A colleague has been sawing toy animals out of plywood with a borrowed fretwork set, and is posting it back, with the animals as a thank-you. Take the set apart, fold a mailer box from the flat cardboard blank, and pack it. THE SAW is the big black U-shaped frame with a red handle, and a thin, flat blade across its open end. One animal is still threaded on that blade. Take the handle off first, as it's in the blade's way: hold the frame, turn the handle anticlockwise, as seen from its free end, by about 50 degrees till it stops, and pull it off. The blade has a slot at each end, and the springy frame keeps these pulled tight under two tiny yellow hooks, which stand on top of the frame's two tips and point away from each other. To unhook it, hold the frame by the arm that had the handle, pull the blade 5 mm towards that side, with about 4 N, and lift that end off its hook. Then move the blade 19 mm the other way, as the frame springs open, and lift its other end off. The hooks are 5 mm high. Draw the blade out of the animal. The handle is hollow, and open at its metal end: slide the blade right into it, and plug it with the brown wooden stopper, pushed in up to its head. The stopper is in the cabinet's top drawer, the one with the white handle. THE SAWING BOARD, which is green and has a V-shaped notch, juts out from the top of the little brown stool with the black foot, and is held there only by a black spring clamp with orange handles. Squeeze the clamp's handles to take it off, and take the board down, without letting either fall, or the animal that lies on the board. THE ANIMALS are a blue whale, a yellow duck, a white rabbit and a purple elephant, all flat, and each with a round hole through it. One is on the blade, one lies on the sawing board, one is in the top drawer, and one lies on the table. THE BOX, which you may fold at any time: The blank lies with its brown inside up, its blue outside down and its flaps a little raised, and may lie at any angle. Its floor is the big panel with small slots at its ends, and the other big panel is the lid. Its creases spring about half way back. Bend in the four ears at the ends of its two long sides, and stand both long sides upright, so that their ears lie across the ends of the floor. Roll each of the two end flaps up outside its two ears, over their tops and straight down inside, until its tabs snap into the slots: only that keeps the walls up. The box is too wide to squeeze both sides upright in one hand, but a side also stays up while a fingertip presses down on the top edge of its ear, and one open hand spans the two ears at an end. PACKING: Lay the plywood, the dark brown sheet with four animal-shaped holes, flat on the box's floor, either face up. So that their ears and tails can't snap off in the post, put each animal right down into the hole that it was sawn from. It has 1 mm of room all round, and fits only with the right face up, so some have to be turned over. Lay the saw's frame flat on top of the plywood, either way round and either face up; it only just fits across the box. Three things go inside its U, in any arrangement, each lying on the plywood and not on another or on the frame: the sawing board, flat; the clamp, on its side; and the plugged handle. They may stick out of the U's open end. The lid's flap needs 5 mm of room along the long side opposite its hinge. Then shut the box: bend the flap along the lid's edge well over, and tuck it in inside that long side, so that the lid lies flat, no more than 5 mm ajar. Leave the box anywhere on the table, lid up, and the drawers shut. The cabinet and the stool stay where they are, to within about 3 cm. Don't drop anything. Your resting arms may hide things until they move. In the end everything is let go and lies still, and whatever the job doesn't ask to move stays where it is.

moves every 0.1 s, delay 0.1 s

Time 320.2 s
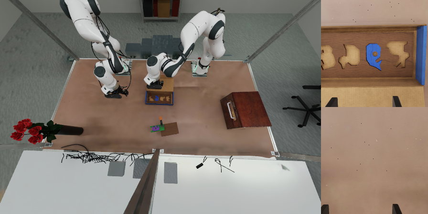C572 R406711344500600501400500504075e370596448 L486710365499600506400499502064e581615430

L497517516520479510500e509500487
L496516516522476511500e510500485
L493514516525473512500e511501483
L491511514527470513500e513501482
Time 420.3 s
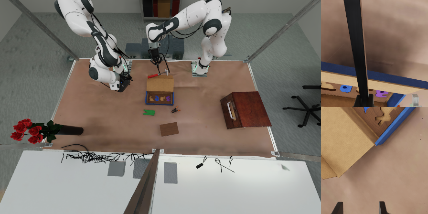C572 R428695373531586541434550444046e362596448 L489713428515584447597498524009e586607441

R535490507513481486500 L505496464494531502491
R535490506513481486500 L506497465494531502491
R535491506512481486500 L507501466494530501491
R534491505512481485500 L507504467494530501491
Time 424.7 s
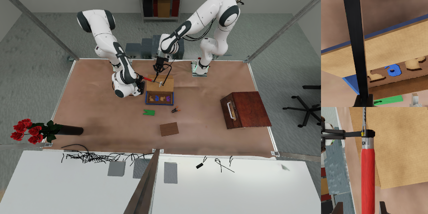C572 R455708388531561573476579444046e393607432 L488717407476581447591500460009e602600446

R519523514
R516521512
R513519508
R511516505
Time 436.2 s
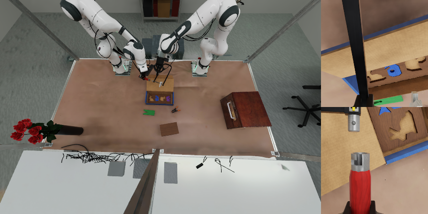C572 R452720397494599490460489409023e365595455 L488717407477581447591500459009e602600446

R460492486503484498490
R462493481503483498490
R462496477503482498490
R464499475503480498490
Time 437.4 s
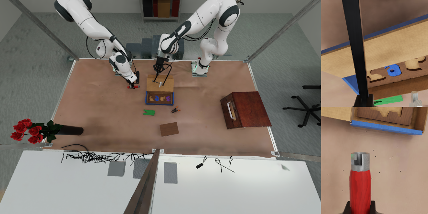C572 R423724370498600493512493401023e360595451 L488717407477581446591500459009e602600446

R478534473503483499490
R479534472503483500490
R487525479502488500490
R487524477502488500490
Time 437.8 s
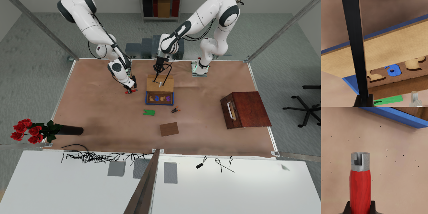C572 R415733362499600495528496404023e367596446 L488717407477581446591500459009e602600446

R487525476502487500490
R483528471502485500490
R485523476501489500490
R482525474500489501490
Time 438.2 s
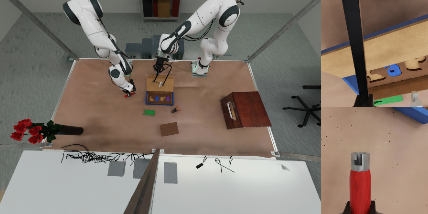C572 R412739357500600497539498408023e376598442 L488717407477581446591500459009e602600446

R482526473501488500490
R480528471501486500490
R484522476501489500490
R483523474501489500490
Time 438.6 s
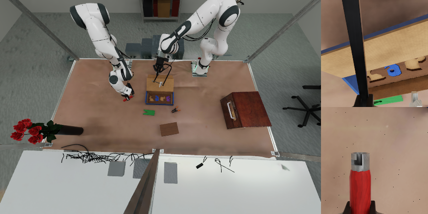C572 R406746350499600498551499414023e386602436 L488717407477581446591500459009e602600446

R484525473501488499490
R483527470501486499490
R482529470501487499490
R483531472500488499490
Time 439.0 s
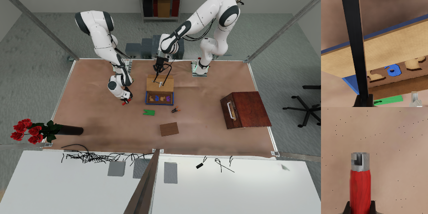C572 R400754343498600500562501421023e391607428 L488717407477581446591500459009e602600446

R490529480500492499490
R496525487499496499490
R501520493
R504515495
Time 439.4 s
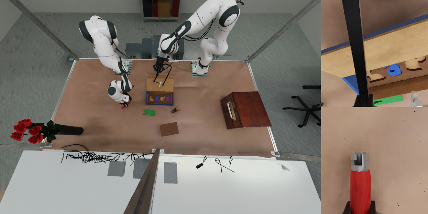C572 R396763338497600501568502427023e394614420 L488717407477581446591500459009e602600446

R504510496
R502506496
R500501496
R500499496
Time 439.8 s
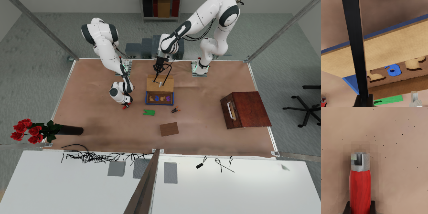C572 R397767338497600501568503427023e396616417 L488717407477581446591500459009e602600446

R500497496
R501496496
R501497497
R501497497
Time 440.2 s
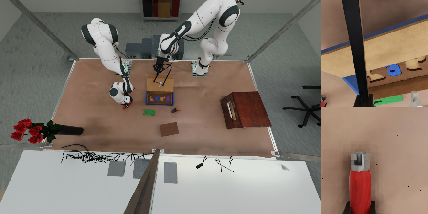C572 R397767337497600501568502427023e396617417 L488717407477581446591500459009e602600446

R500497498499500498514
R499497499500500499514
R499498500500500499514
R500498500500500499507
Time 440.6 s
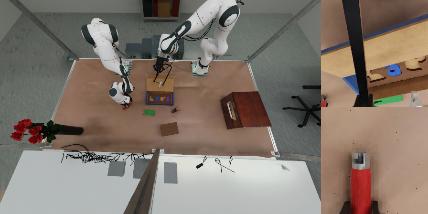C572 R397767336499600500568501427037e396617417 L488717407477581446591500459009e602600446

R500498501
R501498501
R501498501
R501498502
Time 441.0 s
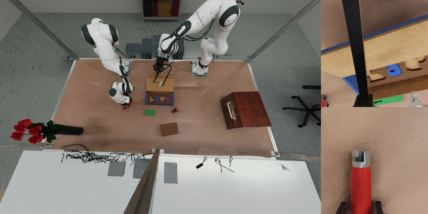C572 R396767336499600500568500427037e395616417 L488717407477581446591500459009e602600446

R501498502
R501498502
R501498502
R501482502
R501466502
R505452506500502500489
R507444512501504501488
R519443524502510501489
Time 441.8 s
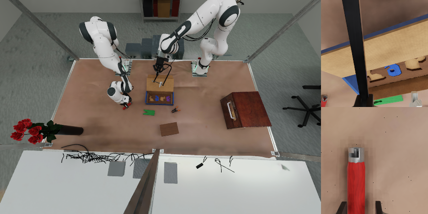C572 R398758334500600498568499427026e392612422 L488717407477581446591500459009e602600446

R528446535502515501500
R538451543502519501500
R542454547501521501500
R544456549501522501500
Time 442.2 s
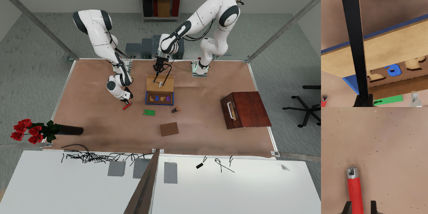C572 R407744340501600499558499418025e387605431 L488717407477581446591500459009e602600446

R543456548501523501500
R541455547501524501500
R540455545501524501500
R540455543501524501500
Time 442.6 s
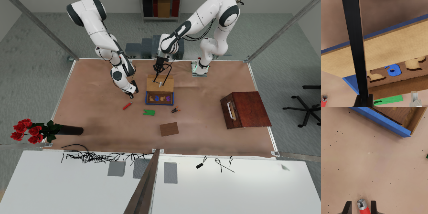C572 R425729354501600500535499406025e378598442 L488717407477581446591500459009e602600446

R541455543500523502500
R541456542500523502500
R542456540500524503500
R543456537500524503500
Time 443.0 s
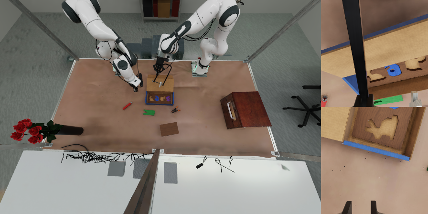C572 R438718365502600501516501401025e371596448 L488717407477581446591500459009e602600446

R543456534499524503500
R539464530499522504500
R534471527498521504500
R531478524499520504500
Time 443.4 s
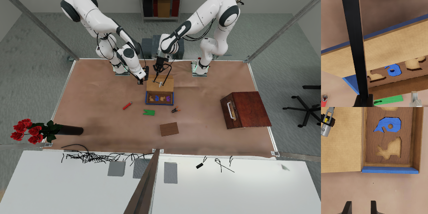C572 R453705377503600502494502400025e368595452 L488717407477581446591500459009e602600446

R531484523499519504500
R532487523499519504500
R534489524499520504500
R525494516499515504500
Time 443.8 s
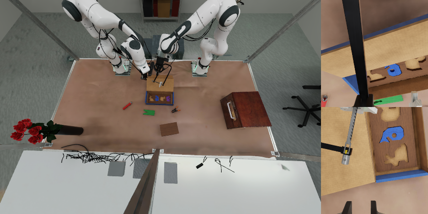C572 R464699386503600501474501403025e370595453 L488717407476581446591500459009e602600446

R527499511500513504500
R527503505500512504500
R529505502500511504500
R527507501500509504500
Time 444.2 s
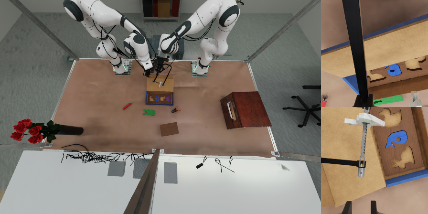C572 R469696390503600500466501406025e371595454 L488717407476581446591500459009e602600446

R525510498500507504500
R522511495501506504500
R520511493501505504500
R518510493501504504500
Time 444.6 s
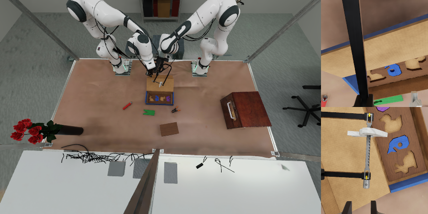C572 R476697390503600500463501407025e376596453 L488717407476581446591500459009e602600446

R517510493500504503500
R516510494500504503500
R516510494500504503500
R515509495500504503500
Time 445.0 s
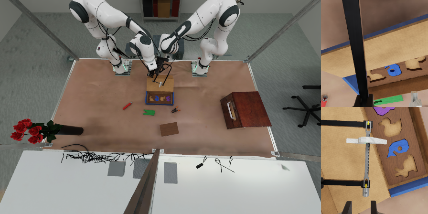C572 R478698389503600500462501407025e379597452 L488717407476581446591500459009e602600446

R513509495500504503500
R510509496500504503500
R508508497501503503500
R507508498501503503500
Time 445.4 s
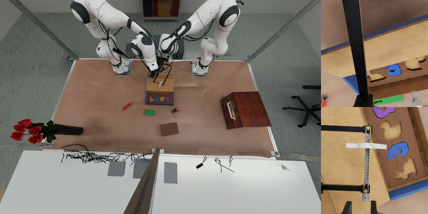C572 R480698388503600500462501407025e381597451 L488717407476581446591500459009e602600446

R507508498500503503500
R506507498500503503500
R505506498500502502500
R503503499
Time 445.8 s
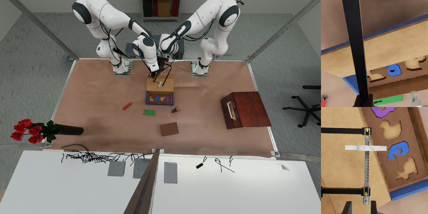C572 R481700388501600500460501408025e384598450 L488717407476581446591500459009e602600446

hold
R498498500
R497497501
R497497501
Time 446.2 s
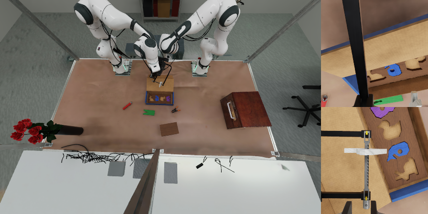C572 R482700387500600500459500409025e386598450 L488717407476581446591500459009e602600446

R497498501
R497498501
R497498501
R497498501
R497498502
R497498502
R497498502
R497499502
R497501502
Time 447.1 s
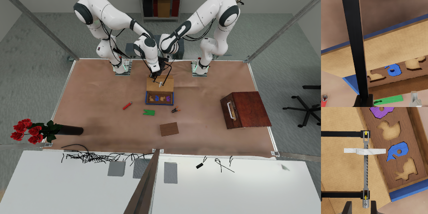C572 R482699387500600500459500409025e385598450 L488717407476581446591500459009e602600446

R498502501
R499502500
hold
hold
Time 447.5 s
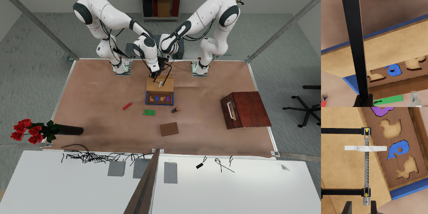C572 R481700388500600501459501409025e385598450 L488717407476581446591500459009e602600446

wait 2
R507513496499500501500
R511524493
R512525492499500502500
R514532491
R516533490499501503500
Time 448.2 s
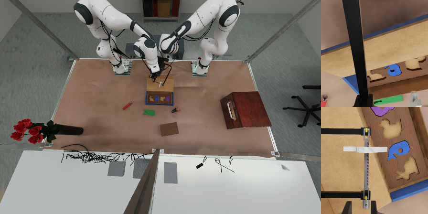C572 R482703388500600500459500409025e386599450 L488717407476581446591500459009e602600446

R517532490499501503500
R516525491
R515521492
R514518493
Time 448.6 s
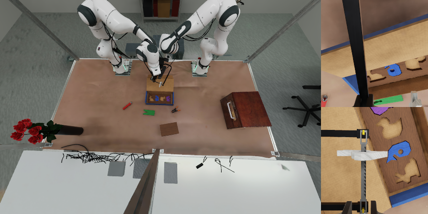C572 R483710387497600500459499409025e390600448 L488717407476581446591500459009e602600446

R512516494
R511514494
R511515495
R510516495
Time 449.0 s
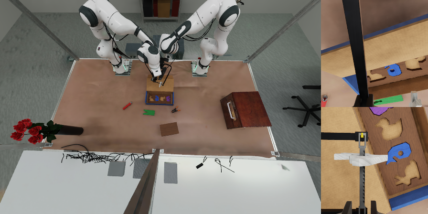C572 R484713386497600499460498409025e392601448 L488717407476581446591500459009e602600446

R510517496
R509518496
R509516496
R508514497
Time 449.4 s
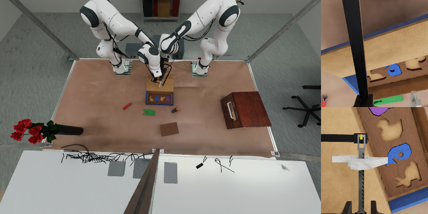C572 R484715385497600499460498409025e393602447 L488717407476581446591500459009e602600446

R508511497
R508510497
R508509497
R508509498
R507508498
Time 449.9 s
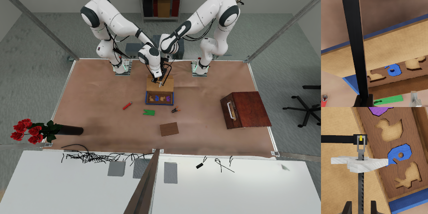C572 R484716386497600499460498409025e394602447 L488717407476581446591500459009e602600446

R506506497
R505503497
R504500497
R502498498
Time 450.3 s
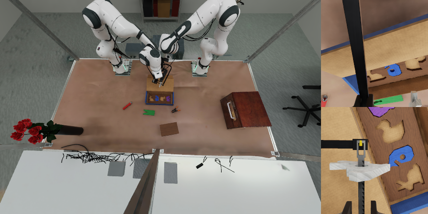C572 R486718385497600499459498409025e396603446 L488717407476581446591500459009e602600446

R500497500
R498497501
R498498502
R497499502
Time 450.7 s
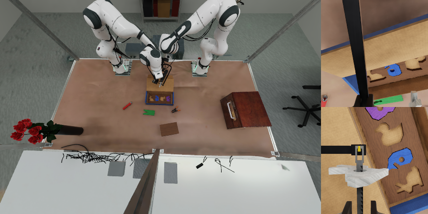C572 R487718384497600499458498409025e397603446 L488717407476581446591500459009e602600446

R497499502
R497499502
R497499502
R498499502
R498498502
R498498501
R499498501
R499498501
R499498501
R499498501
R498496502
R498495503
R498496503
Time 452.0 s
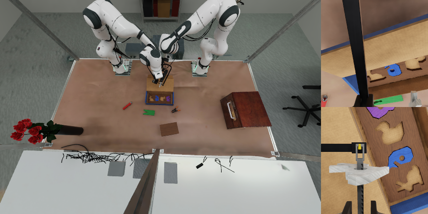C572 R486718385497600500459498409025e396603446 L488717407476581446591500459009e602600446

R498497502
R498499502500500500475
R498500501500500500475
R498501501500500500476
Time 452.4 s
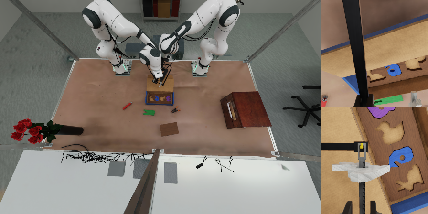C572 R486717385497600500459498409017e396603446 L488717407476581446591500459009e602600446

R498501501500500500492
R498501501499500500495
R498501501499500500495
R498501501499500500495
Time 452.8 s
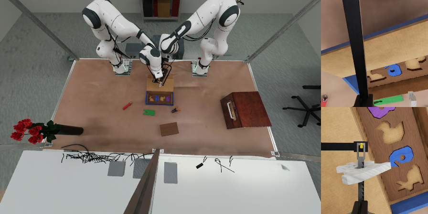C572 R486717385497600500459498409006e396603446 L487717407476581447591500459009e602600446

hold
hold
hold
L502500499
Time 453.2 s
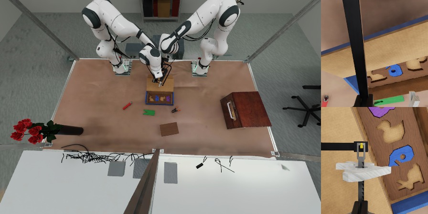C572 R486717385497600500458499409006e395603446 L487717407476581447591500459009e602600446

R498501500 L502500499
R496501501 L501499499
R495500501 L501499499
R493500502 L501499499
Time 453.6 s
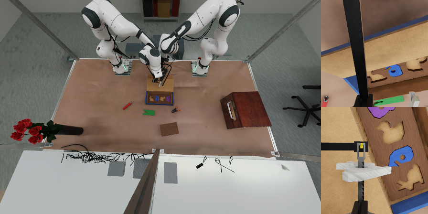C572 R486717386497600499458498409006e395602446 L487717407476581447591500459009e602600446

R492500502 L501499498
R491500503 L501499498
R492500502 L502499498
R493501502 L502499498
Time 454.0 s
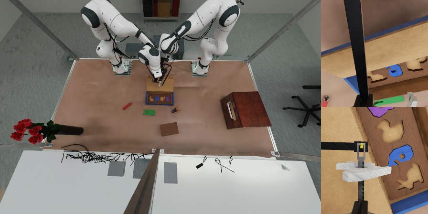C572 R485717386498600499458498409006e394602447 L487717407476581447591500459009e602600446

R495501502 L502500498
R495501501 L502500498
R495499501502500504495 L502500498
R495497502503500506495 L502500498
R495495502504500509495 L502500498
